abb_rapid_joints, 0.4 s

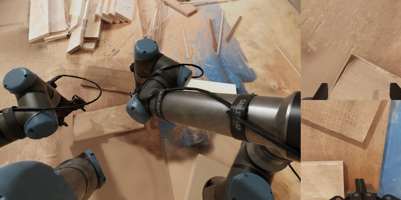R joints -38 -98 -120 -53 90 40, 392 -22 63, 1 -2 -100, 21 -98 2, 1. L joints -61 -72 -150 -48 80 -13, 319 277 55, 12 -14 -98, 66 -73 18, 88. Camera -3 -1 743, 51 -6 -86, -4 -100 4
T_ROB_R: MoveAbsJ [-38.0,-98.3,-119.9,-52.8,90.3,39.6], vmax, fine, tool0;
T_ROB_R: g_MoveTo 0.6;
T_ROB_L: MoveAbsJ [-60.8,-72.3,-149.8,-47.6,80.2,-12.7], vmax, fine, tool0;
T_ROB_L: g_MoveTo 87.6;

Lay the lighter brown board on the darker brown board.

T_ROB_R: MoveAbsJ [-37.7,-99.8,-119.5,-52.0,91.0,39.5], vmax, fine, tool0;
T_ROB_R: g_MoveTo 0.0;
T_ROB_L: MoveAbsJ [-61.1,-73.7,-150.3,-45.9,80.1,-13.7], vmax, fine, tool0;
